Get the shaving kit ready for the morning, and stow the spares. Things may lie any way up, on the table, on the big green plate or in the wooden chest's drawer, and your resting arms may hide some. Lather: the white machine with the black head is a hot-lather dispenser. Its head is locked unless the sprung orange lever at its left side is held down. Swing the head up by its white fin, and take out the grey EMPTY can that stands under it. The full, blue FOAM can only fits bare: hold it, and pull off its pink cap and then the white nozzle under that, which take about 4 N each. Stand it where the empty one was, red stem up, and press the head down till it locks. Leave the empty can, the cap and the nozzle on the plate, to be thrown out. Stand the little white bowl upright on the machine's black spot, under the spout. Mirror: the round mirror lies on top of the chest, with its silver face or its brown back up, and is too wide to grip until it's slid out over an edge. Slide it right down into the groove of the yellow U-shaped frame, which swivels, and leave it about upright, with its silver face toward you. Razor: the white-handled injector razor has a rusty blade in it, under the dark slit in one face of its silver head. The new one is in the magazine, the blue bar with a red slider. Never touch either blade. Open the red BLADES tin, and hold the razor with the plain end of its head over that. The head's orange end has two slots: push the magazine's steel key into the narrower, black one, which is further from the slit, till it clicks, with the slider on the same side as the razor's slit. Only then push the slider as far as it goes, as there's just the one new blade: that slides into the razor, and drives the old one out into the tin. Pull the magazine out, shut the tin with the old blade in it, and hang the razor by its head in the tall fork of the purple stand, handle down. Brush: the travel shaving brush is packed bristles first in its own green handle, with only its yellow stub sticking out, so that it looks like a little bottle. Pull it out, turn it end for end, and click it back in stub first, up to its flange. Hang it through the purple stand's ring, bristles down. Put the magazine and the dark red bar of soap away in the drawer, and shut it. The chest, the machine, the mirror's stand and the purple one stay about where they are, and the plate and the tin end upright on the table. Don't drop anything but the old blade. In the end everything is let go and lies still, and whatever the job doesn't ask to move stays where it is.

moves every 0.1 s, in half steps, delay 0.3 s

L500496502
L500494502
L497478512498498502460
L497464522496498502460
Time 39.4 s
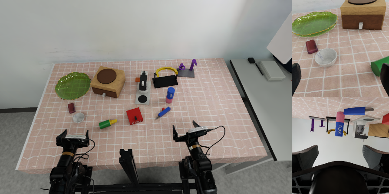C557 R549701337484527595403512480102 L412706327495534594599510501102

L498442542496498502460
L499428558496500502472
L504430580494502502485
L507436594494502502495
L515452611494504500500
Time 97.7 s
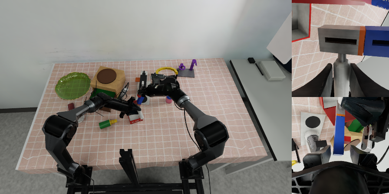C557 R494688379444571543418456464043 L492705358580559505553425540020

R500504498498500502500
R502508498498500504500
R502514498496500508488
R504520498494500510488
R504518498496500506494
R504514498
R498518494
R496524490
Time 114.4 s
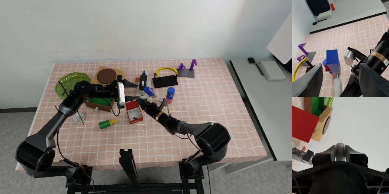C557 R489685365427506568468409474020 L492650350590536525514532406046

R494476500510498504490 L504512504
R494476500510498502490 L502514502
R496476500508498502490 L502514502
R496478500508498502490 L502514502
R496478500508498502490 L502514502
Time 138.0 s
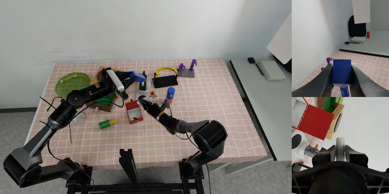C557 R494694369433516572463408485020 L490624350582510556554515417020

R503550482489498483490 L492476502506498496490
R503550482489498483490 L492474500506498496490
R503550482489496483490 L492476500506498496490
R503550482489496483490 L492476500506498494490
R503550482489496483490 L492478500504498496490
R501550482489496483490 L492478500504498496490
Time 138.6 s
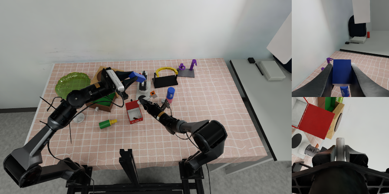C557 R494694369433516573463408486020 L490624350582510556554515417020

R501550482489496483490 L492480502504496496490
R501550482489496483490 L492478500506498496490
R501550482489496483490 L492478502506496496490
R501550480489496483490 L492478502506496496490
R503544484491496486490 L492478502506496496490
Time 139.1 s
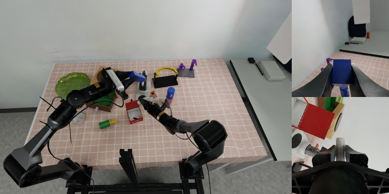C557 R494694369433516573463408486020 L490624350582510556554514417020

R501530488494496490490 L492478502506498496490
R500520492496498492490 L492478500506498496490
R500516492498498494490 L492480500506498496490
R500516492498498494490 L492480500504498496490
R500516494496498494490 L492480502504496496490
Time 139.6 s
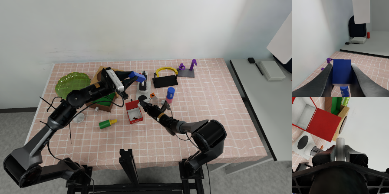C557 R494698368433521571459410489020 L490623350582510556554515417020

R500514494 L492480502504496496490
R500514494 L492480502504498496490
R498512494 L492478500506498496490
R498512494 L492478500506498496490
R498512494 L492480500506498496490
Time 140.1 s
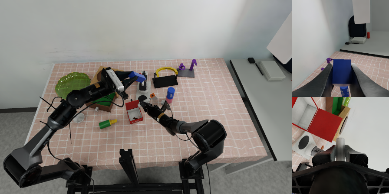C557 R494698368434522571458410489020 L490624350582510556554514417020

R498510494 L492480500504498496490
R498510494 L492492506508498502490
R498510494 L494502510510498510490
R500510494 L493542524516498535490
R500510494 L492582538523500555490
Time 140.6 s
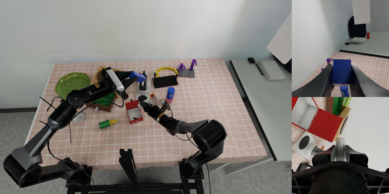C557 R495699368434523571458410489020 L490623350582510556554515417020

R498510494 L481622555526504577490
R498510494 L471646565528506591490
R498510494 L451658566525510599490
R498510494 L435658565523512601490
R500510494 L415650560519514601490
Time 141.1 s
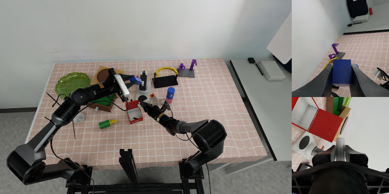C557 R494699368434523571458410489020 L489638356578529556543539419020

R500508496 L401644557513514601490
R500506496 L383632552509516603490
R500506496 L369624550505518602490
R500506496 L359610549501518602490
R500504496 L355600551497518600490
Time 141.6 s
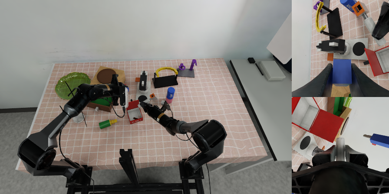C557 R495699368434524571457410490020 L474671367548569554496563423020

R500504496 L373594558494516588490
R500504496 L391588565492516578490
R500504496 L423576564493514560490
R500504496 L445562563496512546490
R500504496 L463544552498510532490
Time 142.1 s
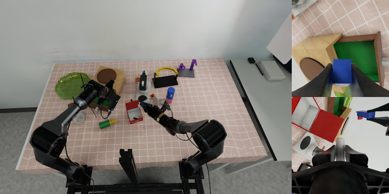C557 R495699368434524571457410490020 L447695376501588548449541424020

R500504496 L474534545501510524490
L480526539501508518490
L484522537501508516490
L486512531503508512490
L489506525504506510490
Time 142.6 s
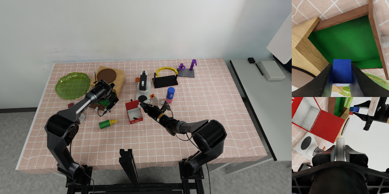C557 R495700367434524571456411490020 L438709384480588543435521427020

L491498522504506506490
L493494516504504502490
L495490514
L497490514
L497490512
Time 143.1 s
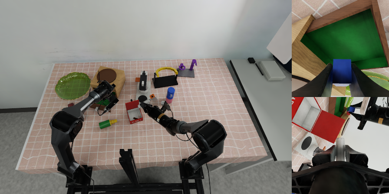C557 R495700367434525571456411490020 L436713387475587542432516428020

L497490512
L497490512
L497490512
L497490512
L497490512
L498492510
L498494508
L498496504
L500496504
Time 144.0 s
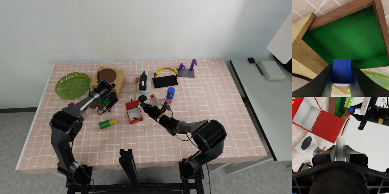C557 R495700367434525571456411490020 L436712389476587544432517429020

L500496504
L500496504
L500496502
L500496502
L500496502
L500498502
L500498502
L500496502
L500496502
L500498502
hold
R504492506502500498490 L500500504
R506486510504502496490 L500504504
R521460527509504488490 L500516504502500502490
R536434546513508483490 L500528506
R561416567517514473490 L500544504
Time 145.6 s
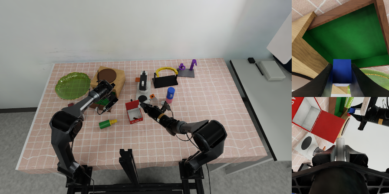C557 R495700367433525570455411490020 L436712389476587544431517429020

R578412578520520465490 L500556502500500502490
R591436599520524457490 L502562500
R597460613520524453490 L504562500
R602490625516524451490 L506558500
R606514633514522451490 L506554500
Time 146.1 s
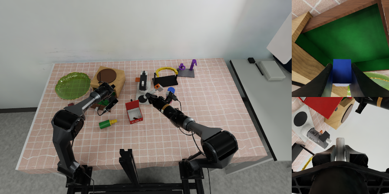C557 R505687377444528578441421485020 L434718390474585545431516429020

R614530630510520452490 L510544506
R620534624508520452490 L510534510
R627536614504518454490 L508524510
R631538606504518454490 L508512510
R633542599502518458490 L504506504
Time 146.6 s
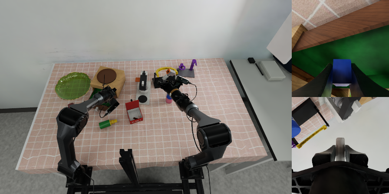C557 R526686402467533588416446488020 L435727392474585545431516430020

R634546591500516460490 L502506500
R624550584498514468490 L500508496
R612554578497514472490 L500510496
R597560571499510476490 L500508496
R587564566499508480490 L500508496
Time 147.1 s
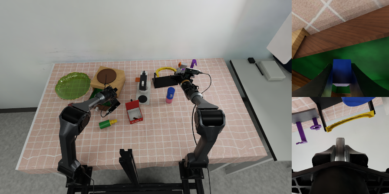C557 R552695423488539591403475498020 L435729394474585545431516430020

R591570564499510482490 L500506496498498500515
R597572567501510482490 L500506496498498500515
R595570559501510484490 L500504494498498500510
R594570551501510486490 L498506492
R572552538502508490490 L503496486
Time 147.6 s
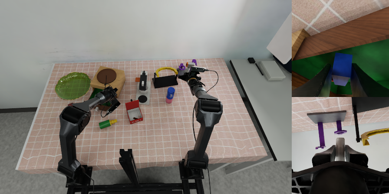C557 R571710436500543590400493503020 L436730394474585545431516430028

R553534527504506492490 L505486482
R529512517506504498490 L511468473498496498500
R515496513506504500490 L518452465500492494500
R510490510506502502490 L520448461501486488500
R510490508506502502490 L520454461499478482500
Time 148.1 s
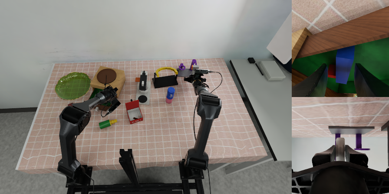C557 R585724442508545589400503507020 L436728394474585546430517430033

R508492508506502502490 L520460463499470472500
R510492508506504504490 L522460467500466466500
R510494508504504504490 L530448467502458454500
R508494506504502504490 L536438464503450446500
R508494506 L550416456499440430500
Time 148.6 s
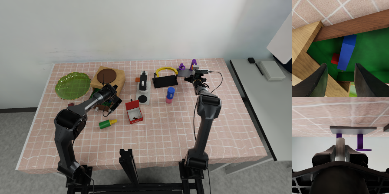C557 R585724443508545589400504507020 L440718390478586546440525424033

R508496506504504504490 L561400449498432416500
R510496506504504504490 L575384440493430404500
R510496506 L583376436489432397500
R508496506 L599392447481438395500
R508496506 L608410457477442393500
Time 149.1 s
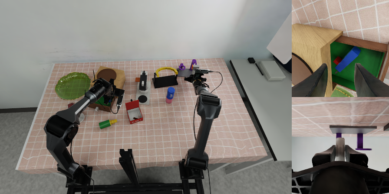C557 R585724443508544589400503507020 L450702384500589545486544412033

R508496506 L611442487471442388500
R508496506 L609460513471438386500
R508496506 L586474540467428388500
R508496504 L563484557463422392500
R506498502 L531498566461422402500
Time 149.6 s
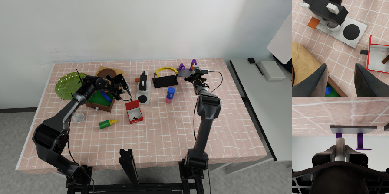C557 R585723443508544589400503508020 L471683378542579545550521416033

R504498502 L507506568462422412500
L493510554469438434500
L488512539474452453500
L491512520483474473500
L496512508489486485500
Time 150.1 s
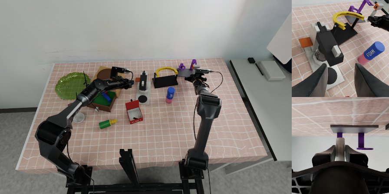C557 R586723444509544589400503508020 L481679390559554560581462454033

L498512500492494492500
L500514498494496496500
L500514496494498496500
L500514496494498496500
L500512496494498498500
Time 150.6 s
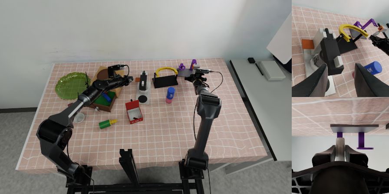C557 R586723444509543590400502509020 L479678394557549566580448470033

L500512498494498498500
L500512498
L502510498
L502510496
L502510498
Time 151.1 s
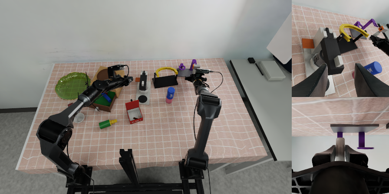C557 R586723444509543590400502509020 L479679394557549566580447471033

L500510498
L500510498
L502510498
L502510496
L502510498
L500510498
L500510498
L502510498
L502510496
L502510496
L500508498
L500508498
L500508498
L502508496
R502500502 L502510496
R502500506 L502510498
R502500510 L500510498
R501502514 L500508498
R501504516500500500490 L500508498
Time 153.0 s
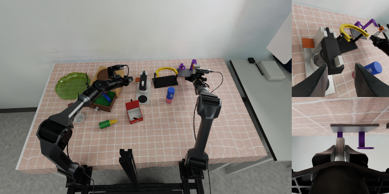C557 R586723444509543590400502509020 L479679394557550566580447471033

R499508516 L502508496
R499510516 L502508496
R497510516 L502508498
R497508516 L500508498
R496508510 L500508498
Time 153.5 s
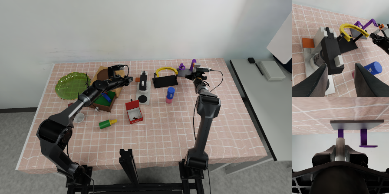C557 R587722448509541591400501510020 L479679394557550566580447471033

R494508506498500498490 L500508498
R492508502 L502508496
R492508502 L502508496
R490504502 L500508498
R490502502 L500508498
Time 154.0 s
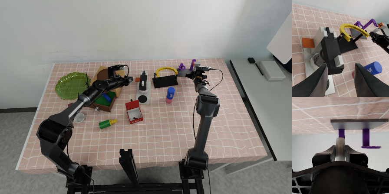C557 R588723451510541591401501510020 L479679394557550566580447471033

R490502502 L500508498
R492502500 L500508498
R492502500 L500508498
R492502500 L502508498
R492502500 L502508496
R492502500 L502508496
R492502500 L500508498
R494502500 L500508498
R496502500 L500508498
L500508498
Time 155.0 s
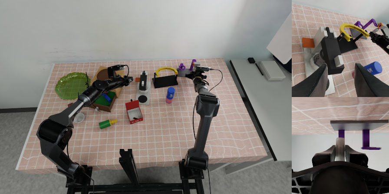C557 R588723451510541591401501511020 L479679394557550566580447471033

L500506498
L500506498
L502508496
L502508496
L502506498
L500506498
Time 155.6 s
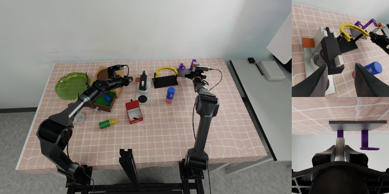C557 R587723451510541591401502510020 L479679394557550566580447471033

L500506498
L500506498
L500506498
L502506498
L502506496
L502506496
R500500502 L500506498
R500500506 L500506498
R502500510 L500506498
R501504514 L500506498
R501508516 L500506498
R501510514 L500506498
R499508514 L502506496
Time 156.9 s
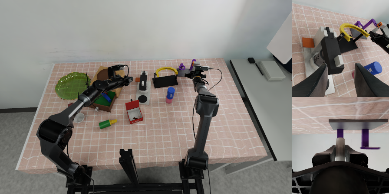C557 R587723452510541591401502510020 L479679394557550566580447472033

R500506510 L502506496
R500504508 L502506496
R500502506 L500506498
R498502504 L500506498
L500506498
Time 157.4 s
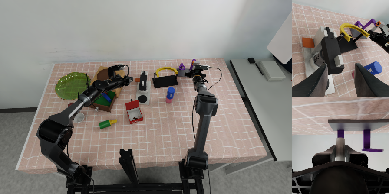C557 R588724454510541590401502510020 L479679394557550566580447472033

L500506498
L500506498
L500506498
L502506498
L502506498
L500506498
L500506498
L500506498
L502506498
L500506498
L500506498
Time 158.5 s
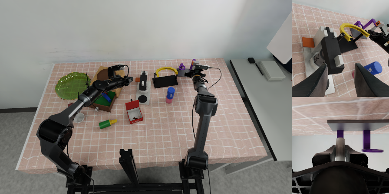C557 R587724455510542590401502510020 L479679394557550566580447472033

L500506498
L502504498
L502504498
L500504498
hold
L500504498
L502504498
L502504498
L500504498
L500504498
hold
L500504498
R500500502 L500504498
R502500506 L500504500
R502500510 L500504498
R501504512 L500504498
R501506512 L502504498
R502508510 L500504498
R502512506 L500504498
R502514500 L500504498
R502514498 L502504498
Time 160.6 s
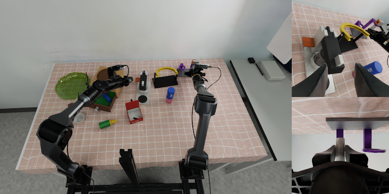C557 R587724458510540591400501510020 L479679394557550566580447472033

R502512498 L500504498
R502508498 L500504498
R502506498 L500504498
R502506498 L502504498
R502506498 L500504498
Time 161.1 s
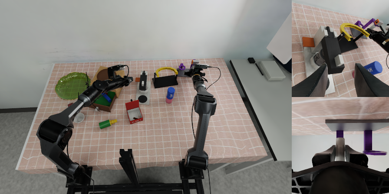C557 R587725458510540591400501510020 L479679394557550566580447472033

R500506498
R500506496
R502506496
R502506496
R500506496
R502506496
R502506498
R500506498
R500506496
R502506496
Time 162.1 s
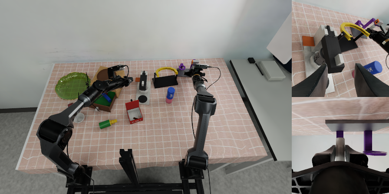C557 R587725458509540591400501510020 L479680394557550565579446473033

R502506496
R500504498
R502506496
R502506496
R502506498
R502504498
R502504496
R502506496
R502504496
R502506496
R502504496 L492504502498502502500
R502506496 L482506505496502504500
R502506496496500500524 L449520510490502510531
R502504496496500500524 L419530514483502517531
R502504496496500500516 L381544510473500523517
R504506496 L358552503465496528500
R504504490 L344558490460492530500
R505502484 L339558480458488532500
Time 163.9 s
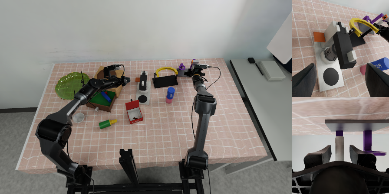C557 R587725458509540591400502509042 L470684396554558561582448476063

R504496468 L337552470457484530500
R502488456 L336548462457480530500
R503482448 L336540452457474530500
R505480444 L337536444457472528500
R508484452 L341534440457470528500
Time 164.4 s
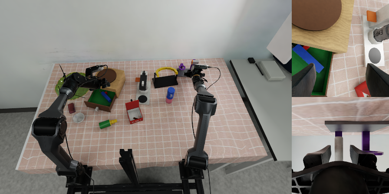C557 R586725456508541591400502508042 L437695393536582545592462495063

R510490462 L345536440457468526500
R511496477 L358550455461468524500
R511500485 L369566472465470520500
R511504488 L388580489471476517500
R510504490 L402586499475482515500
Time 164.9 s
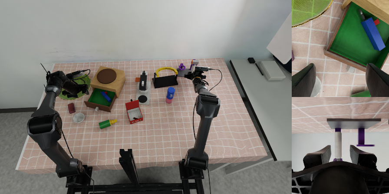C557 R585721448508541591400502508042 L405703383513597522596482523063

R510504490 L420578502479486511500
R510504490 L430570503483488511500
R510504490 L446548503490490510500
R510504490 L460532504494494508500
R510504490 L476514507500496506500
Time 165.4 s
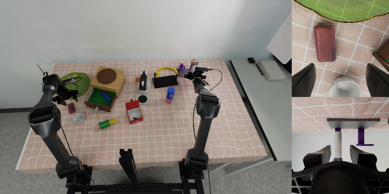C557 R585721448508541591400502508042 L385720380502600503592497539063

R508502492 L484502507
R506502494 L490498508
R504502496 L492498506
R502504496 L492496506
R502504498 L492496504
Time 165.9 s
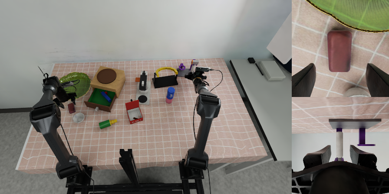C557 R586721447509541591400502509042 L380726380500600498591501541063

R502504498 L492498504
R502504498 L492498504
R502504498 L492498504
R500504498 L492496504
L492498504
R500504498 L494498504
R500504498 L494498504
R500504498 L494496504
R500504498 L494498502
L496498504
L496498504
L496498502
L496498502
L496498502
L498498502
L498498502
L498498502
hold
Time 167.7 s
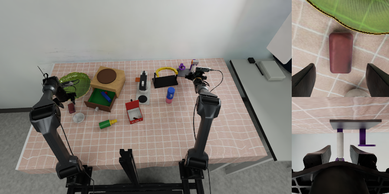C557 R586721447509541591400502509042 L379726380499600499591501542063

hold
L498502504
L498506504
L498520506
L498532506
L500542506
L500548502
L502544500
L502538498
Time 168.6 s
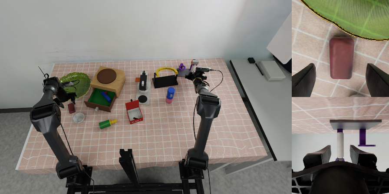C557 R586721447509542590400502509042 L378729382498600500591501542063

L502528496
L502520496
L504514496
L504510496
L504508494
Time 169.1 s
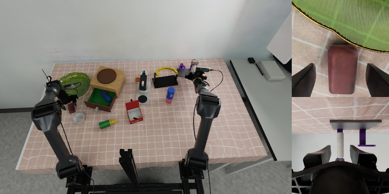C557 R586721447509542590400502509042 L378736382498600500591502542063

L502508494
L502508494498502500462
L502506494498502500462
L504506494498502500476
L504506494498502498489
